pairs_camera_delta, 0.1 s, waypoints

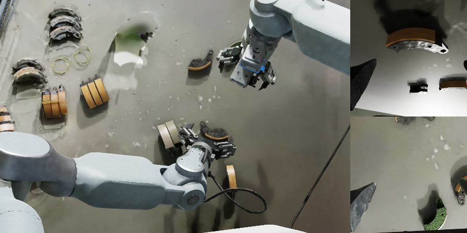R 161 -88 1241, -11 39 91, -91 -42 7, 101. L 98 35 1305, 28 -38 88, -93 -33 15, 101. Camera 1331, 0 -17 -99

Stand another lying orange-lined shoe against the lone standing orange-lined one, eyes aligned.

R: position x=+0 y=+0 z=+0 rotation rx=-0.2 ry=-0.2 rz=+0.3 | L: position x=+2 y=-3 z=+5 rotation rx=+2.2 ry=-4.5 rz=+5.2 grip=+1
